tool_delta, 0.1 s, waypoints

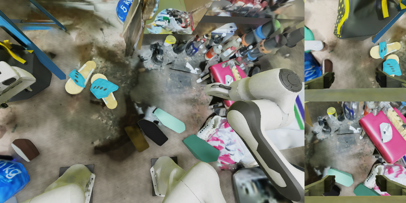R 433 516 164, 4 99 11, 98 -1 -20, 76. L -408 569 126, 0 100 -1, 70 1 72, 78. Camera 851, 20 95 23, 98 -21 0

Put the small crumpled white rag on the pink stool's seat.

R482471501501487496502 L499500500499500501500
